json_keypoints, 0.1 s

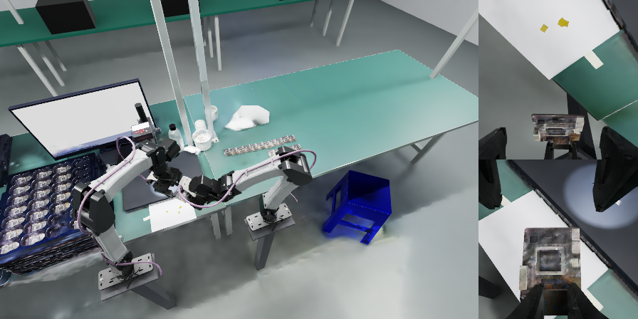R 158 3 156, 53 57 -63, 75 -65 4, 14. L 192 50 185, -10 -11 -99, 75 -66 0, 54. Camera -377 -16 1021, 58 -23 -78, -37 -93 0
{"right": {"points": [95.3, -65.5, 231.7, 145.7, 13.8, 155.3, 171.1, -8.1, 156.5]}, "left": {"points": [203.7, 63.2, 303.9, 220.1, 25.4, 185.2, 164.4, 74.2, 185.1]}}

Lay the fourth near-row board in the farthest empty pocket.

{"right": {"points": [94.4, -61.9, 246.1, 149.1, 19.4, 175.5, 169.2, 1.6, 175.8]}, "left": {"points": [201.8, 62.0, 303.0, 216.0, 23.0, 184.3, 159.2, 72.2, 185.1]}}
